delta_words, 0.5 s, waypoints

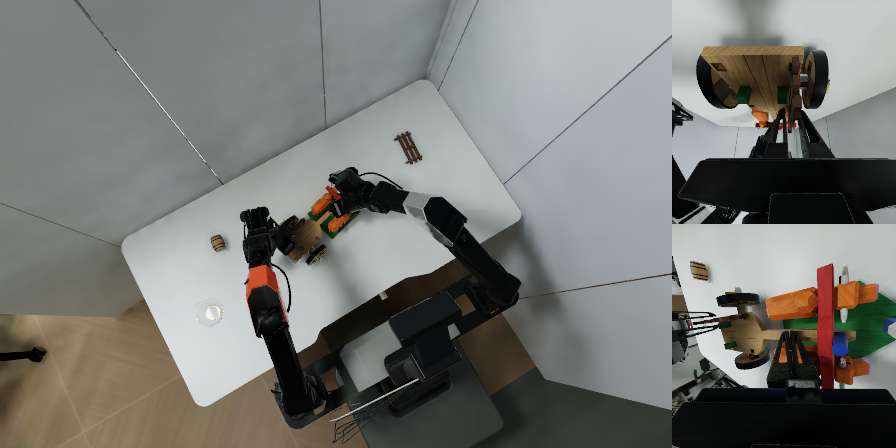R -14 1383 361, -59 81 1, 69 50 52, 0. L -140 1361 284, 36 86 36, -71 1 71, 14. Camera 1462, 0 98 22, 100 0 0

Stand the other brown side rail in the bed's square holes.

R right 40 up 50 away 20 tipright 1 open 13 L right 2 up 34 tipaway 1 close 1
